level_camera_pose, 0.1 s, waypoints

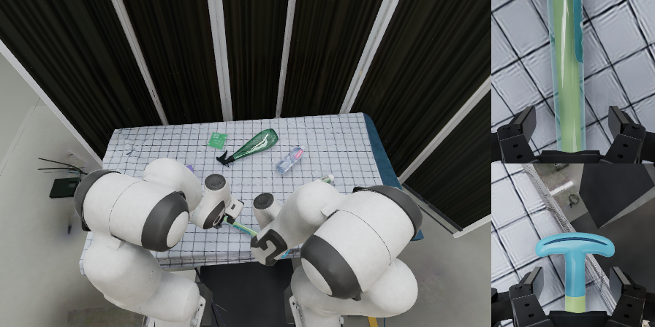R 116 1066 290, 23 96 -16, -46 -4 -89, 62. L -113 1068 406, 0 100 0, -49 0 -87, 67. Camera 1099, -2 84 54, 100 2 0
R529766323523596484454496411062 L472767352500600500451500413067

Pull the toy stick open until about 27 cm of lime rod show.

R530766322523596485454497411062 L471767353500600500454500411068
